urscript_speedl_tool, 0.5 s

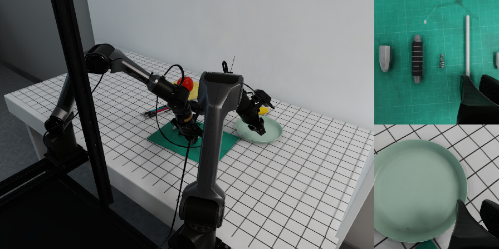R 267 589 841, 57 81 16, 27 0 -96, 26. L 28 640 840, 25 92 31, 78 0 -62, 17. Camera 668, 1 56 83, 100 -1 0

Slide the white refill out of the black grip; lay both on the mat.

speedl(in_tool([0.000, 0.000, 0.000, 0.00, 0.00, 0.00]), a=5) # right
rq_move(189) # right
speedl(in_tool([0.000, 0.000, 0.001, 0.00, 0.00, 0.00]), a=5) # left
rq_move(209) # left
